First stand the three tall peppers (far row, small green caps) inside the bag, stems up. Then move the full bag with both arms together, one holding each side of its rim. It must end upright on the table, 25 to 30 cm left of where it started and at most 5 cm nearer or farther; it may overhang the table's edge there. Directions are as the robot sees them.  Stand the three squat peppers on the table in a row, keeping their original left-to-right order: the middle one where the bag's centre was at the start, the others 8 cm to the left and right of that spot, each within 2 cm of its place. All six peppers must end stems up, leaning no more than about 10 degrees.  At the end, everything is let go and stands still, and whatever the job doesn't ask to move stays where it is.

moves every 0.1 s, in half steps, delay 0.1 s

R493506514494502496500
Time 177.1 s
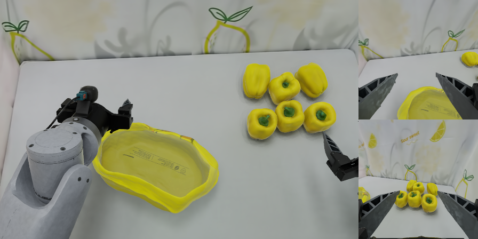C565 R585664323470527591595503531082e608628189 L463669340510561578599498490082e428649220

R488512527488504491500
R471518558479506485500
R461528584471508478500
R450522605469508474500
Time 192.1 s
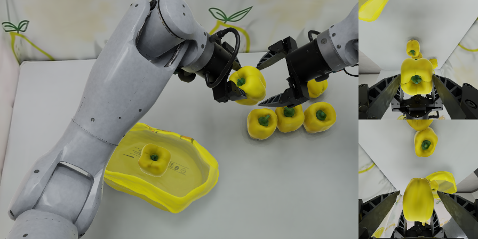C565 R545664345433574495505498400081e610576284 L537659345565576503495500600061e454635279

R578482530487528479500 L454486463507510520490
R580510540482540471500 L448492455509512527490
R576534544480546465500 L449500441510518533490
R576546546480552461500 L446510433512522537490e423434512
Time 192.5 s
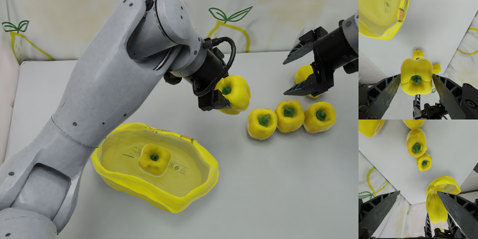C565 R561663351446584500482488402081e611573283 L528657337553585502504495600061e445630279

R574554544484554461500 L442516429510524541490
R572556544486556463500e474524527 L440518429510524543490
R572556542490558465500e479532525 L448514431506524540490
R570556544494558468500 L448512433504524538490
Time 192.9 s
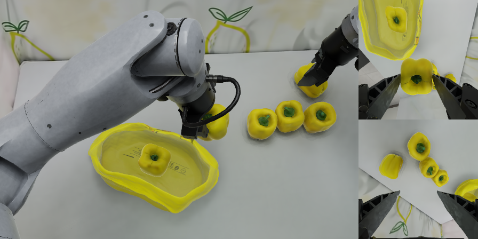C565 R577673361472596507440489421081e605575288 L517660322528596501522493597061e433616282

R566554538498554468500 L451510443504522534490
R560552537502552470500 L459510448502520532490
R541540524503538480500 L470508462501514524490
R527528514503524488500 L477504475501510516490
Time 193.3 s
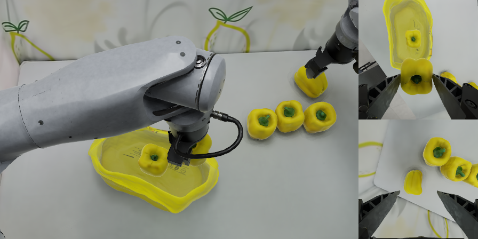C565 R590683369498599513414505450081e601582292 L508663310505600500536498593061e429601285

R512514507500512494500e483504509 L489502485502506508490
R502506502e486496507 L498500494
hold
R500496504
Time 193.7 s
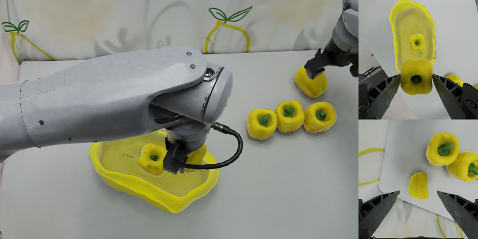C565 R593686370503599513410508457081e598584294 L506663307500600500540500592061e430597286

R502498502
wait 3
R500514502 L500514500
R500528504 L500528500
R500556504 L498562498
R502576506 L498586498
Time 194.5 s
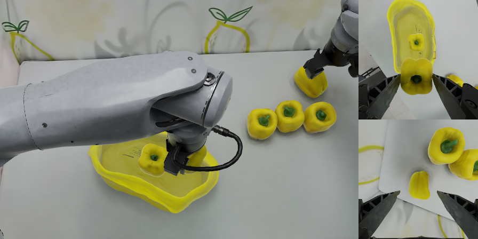C565 R593689371503599514410508457081e597587295 L506667308500600501540499592061e430600286

R502578502 L498604492
R502570500 L500608492e509578480
R502548500 L498594492e509572478
R500534498 L501578488
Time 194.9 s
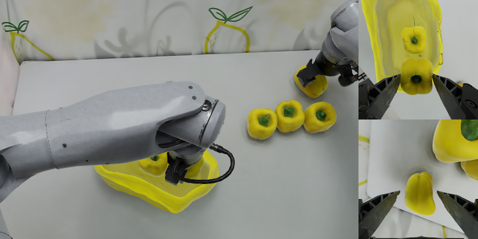C565 R593701373502599514410508457081e591597297 L506687308500600502540499591061e431611283

R500514498500498500461 L502548496
R500504496500498500461 L500530496
R500484496498500500474e500476504 L500512498498500500514
R500466498498498500481e504462502 L498502498498500500509
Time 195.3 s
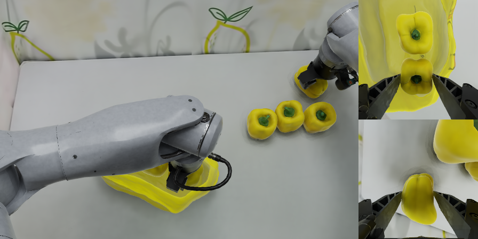C565 R593704372502599513410507457062e590599297 L506695308500600500540500592062e432617282

R484442495500484506481 L500484498500500500506
R465428484497476514481 L500468500
R446430471499462524490 L505438510500496494500
R428438464500450532490 L511416521501492490500
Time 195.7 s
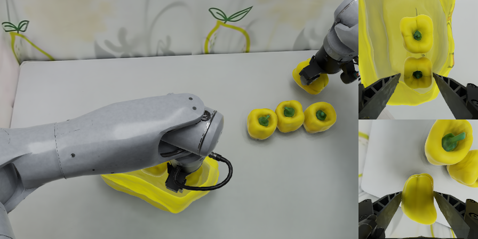C565 R587693370493599511417500444061e593588296 L506691307500600499540500592070e432615282

R422448454502446536490 L525410547501486478512
R420450456506446536490 L537414564502480468512e491514487
R419452451510448537490 L543424585500472458507e499540482
R416452453514448539490 L553432587495470452500
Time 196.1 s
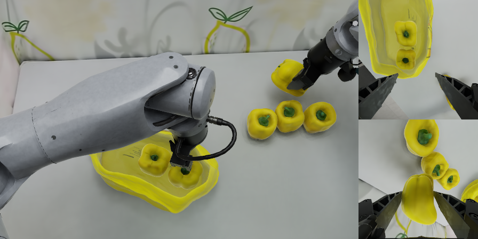C565 R570683361464593506448485416061e600579292 L512673317518598501529494595080e431614282

R414452453518450541490 L555436591491468449500
R416454453522452541490 L555434591489470449500e546560493
R420456454524456539490 L551440585487472453500e558560497
R426460458524462537490 L552446573484476455500
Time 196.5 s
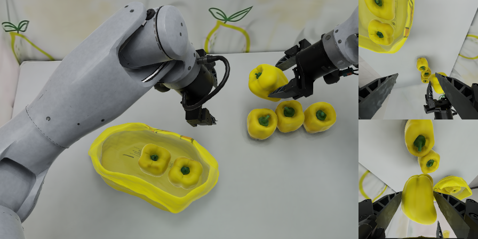C565 R552673352437578500486489402061e605578289 L523659335550587503506493600081e436623280

R446470469518474529490 L537460554490484467500
R465484476511484519490 L522474537493490478500e542526500
R485494487506492508490 L509490517497494490500e530522498
R494500494 L506498502496498496500
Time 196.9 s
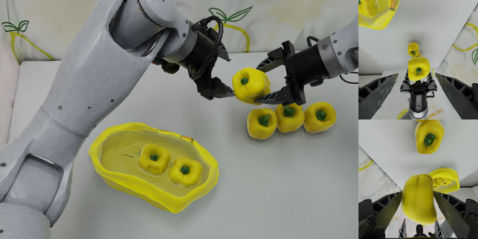C565 R542667346425566496505500400061e608579287 L530652345566575504495499600081e445628281

hold
hold
hold
hold
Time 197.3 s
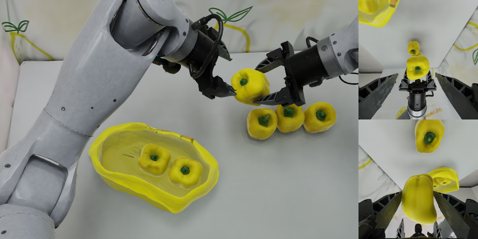C565 R541667346425566496505500400061e608579287 L530652345566575503495500600081e446630280

L508508502
L514516503502498498500
L526530501e533528490
L536540500e545532488
L540536498
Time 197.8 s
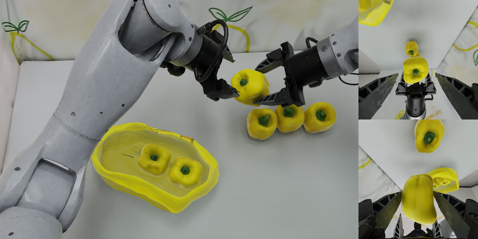C565 R541667346425565496505500400061e608579287 L534656346566575505494498600081e449632280

L532534500
L520526499
L514518497
L506508500500498502465
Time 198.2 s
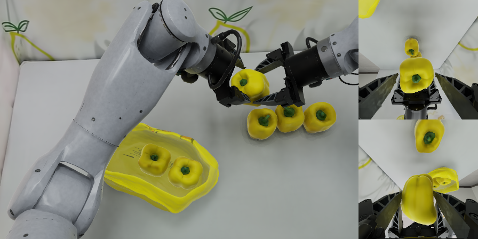C565 R541667346425565496505500400061e608579287 L539661346567574505494499600081e455635279

L500502500500498502465e510508495
R500500500500500500521 L498498500500500500477e508508494
R500500500498500500521 L500498498500500498481
R512490501498500500516 L488490497500500500481
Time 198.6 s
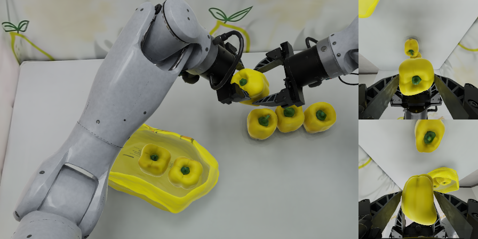C565 R541667346424565496506500400072e609579286 L539662346566575505493499600065e456636278

R522480503 L474480495502502502481
R542464506 L437472488505506510490
R554454507 L409472479507508520490
R548458509 L383490472510514533490
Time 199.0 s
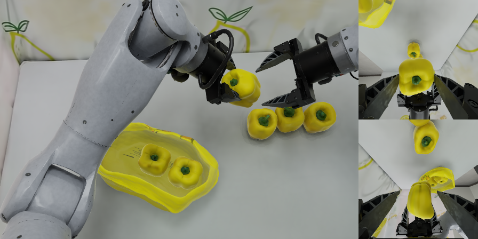C565 R547663345424565494506499400081e611578285 L531658344563578504497497600065e450634278

R536468508 L374506461512520539490
R520484505 L364514456512522543490
R510494505 L360516456511524547490
L360516456507524546490
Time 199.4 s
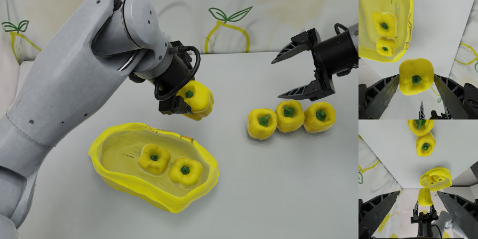C565 R552658346424565495506500400081e613576282 L507659335541591502514492599065e430622277

L362514456506524544490
L368512459504524542490
L378510459502522540490
L409506471500516530490
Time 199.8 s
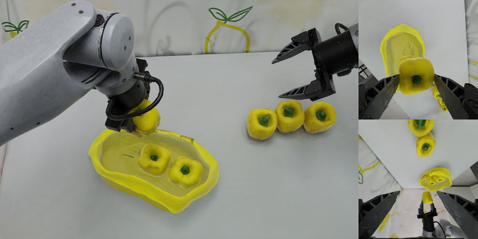C565 R553658346424565495506500400081e613576282 L480663326512599500533496594065e415604272

L439504481499512518490
L472500490500506508490
L490500495
hold
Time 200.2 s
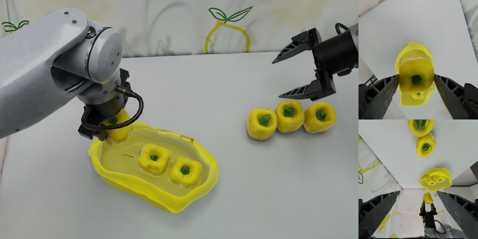C565 R553658346424565496506500400081e613576282 L470663322500600500540500592065e411597270

hold
hold
hold
R490502491500502498460 L500514500
R483506485498504498460 L500528500
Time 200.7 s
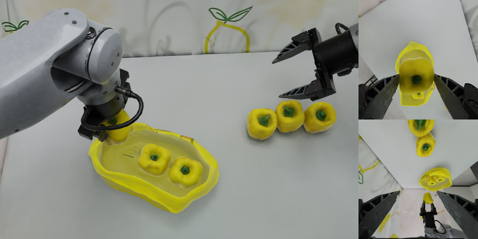C565 R552658346425566496505500400074e613576282 L470664322500600500540500592065e411597269

R470510470496504498465 L500562498
R462514462496508496484 L500586498
R451516451494508494494 L498604492
R445516445494508494500 L498608494
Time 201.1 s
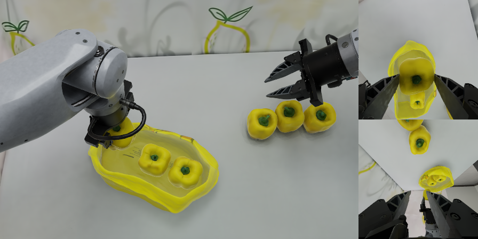C565 R546660341427568499499497400033e615574279 L470676323500600501540499592065e412602269

R437518438494510496500 L500594492e514554495
R434520434492512496500 L500578492e512552493
R432520432492512494500 L504550494
R432520432492512494500e502508500 L502530496
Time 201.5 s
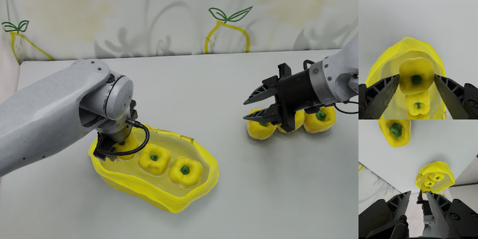C565 R534665330430571503489493401032e616572277 L470693323500600500540500592065e414610269

R430522432492510496500e500514506 L500510500500500500514
R430522432492512496500 L500502498500500500509
R430524430492512496500 L500480500500500500506
R428524426494510496500 L500462500
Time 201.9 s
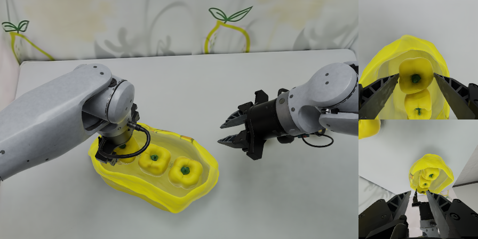C565 R521669318434575507477489403032e615573279 L470695322500600500540500592073e415611269

R430526426492510496500 L511434511502498508500
R430526424492510496500 L523420517503498514500e522478535
R434524430494510496500 L556432535506498528460e567454584
R436524430492508496500 L578454546506496540460
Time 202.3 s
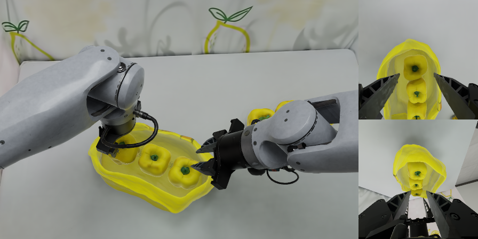C565 R508674306438577512466487407032e609577286 L473683324491600500537504593067e420606275

R443520439494508496500e458542536 L583488553505500546472
R449518445496506498500e462542530 L573514554507498548491
R460514454494504500500 L552528535504500534500
R470510466496502500500 L535530524505502522500
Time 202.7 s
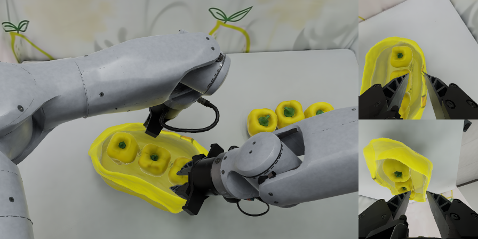C565 R499678297441580514459485410032e601583292 L488682332463593502532511594033e446595294

R481504481 L513520511501498510500
R491500487 L506510500
R496498496
hold
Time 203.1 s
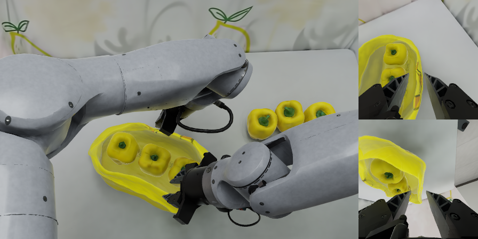C565 R496679294441580513458484410032e598585294 L491685335456590503531512594033e456595296

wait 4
R494508500 L494512500
R488516501 L488522501
R482526505 L476544501
R480528505 L470560502
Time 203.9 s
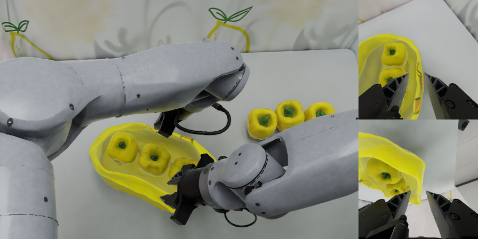C565 R494681294441580513458484410032e596587295 L489688335457590503531512594033e456598296

R480528505 L468562498
R480526505 L472554498e485546487
R484522503 L480536501e487538489
R488518501 L490524495
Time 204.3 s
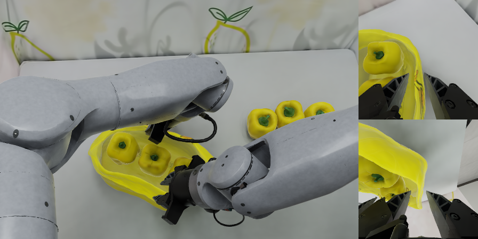C565 R490686294441580513458484410032e591590297 L483699335456590503532512594033e454605294

R496508502500500500474 L498508500500500498473
R502500502500500500474 L500498502500500500473
R502498502500500500486 L502496502500500500486
L502496502
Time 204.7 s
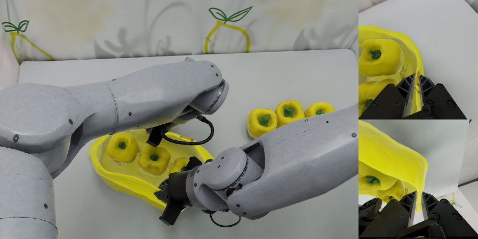C565 R489687294441580513458484411004e590592298 L483701335456590502531513594005e453607293

R500494502500500500496 L500494502502500500495
R500490502 L500490502502500500495
R490486501 L490486503
R478484503 L478484503
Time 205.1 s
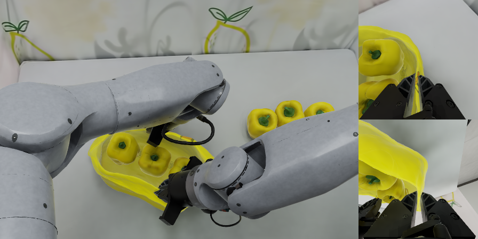C565 R489686294441580513458483411002e589591298 L483700335456590502531513594004e452606293

R454484499 L454482501
R438484499 L438482501
R414490497e433530516 L414488497
R398496494e419540514 L400494496
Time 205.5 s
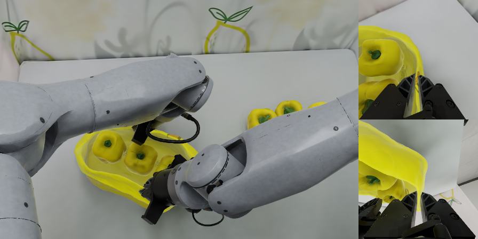C565 R480683294442580513458484411002e582592300 L473697335456590503531512594004e444604291

R388498492 L388498494
R384500492 L388498494
R382500491 L386498494
R382498489 L386496494
